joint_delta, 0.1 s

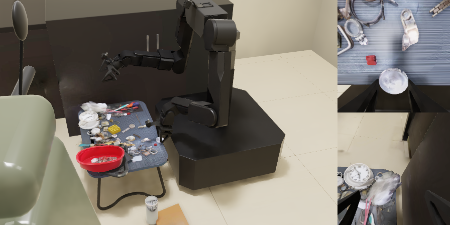R joints -6 10 0 -98 -2 0 50, 596 -269 225, 81 -8 -58, 0 -99 14, 99. L joints 8 -22 -67 93 41 61 -47, 364 112 13, 25 1 -97, 0 -100 -1, 44. Torso joints 243. Base. Camera 761 1596 1227, -23 -79 -56, -96 28 0

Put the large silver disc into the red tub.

L509492486524487527458496 B500500500
